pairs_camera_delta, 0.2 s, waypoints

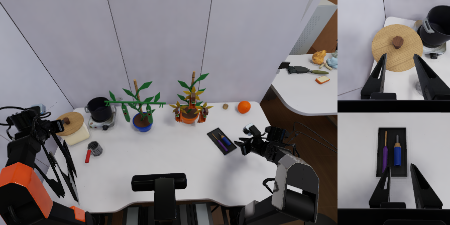R 337 137 818, -38 -10 92, 87 -39 31, 30. L -500 44 752, -18 -25 95, 97 -19 14, 46. Camera 814, -1 -64 -77

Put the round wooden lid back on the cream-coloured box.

done
